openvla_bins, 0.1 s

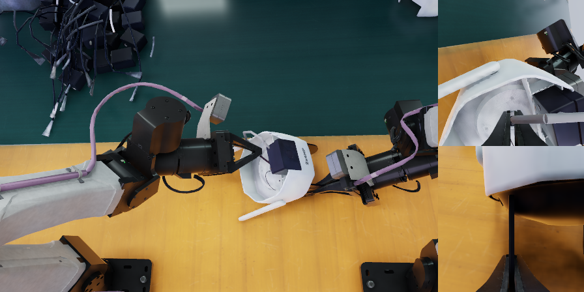R 185 78 651, -83 33 45, -16 -91 39, 3. L 60 10 615, 92 -5 39, 38 -12 -92, 3. Camera 690, -11 -37 -92

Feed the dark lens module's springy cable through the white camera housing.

128 128 128 128 128 128 0 129 129 128 130 130 128 0
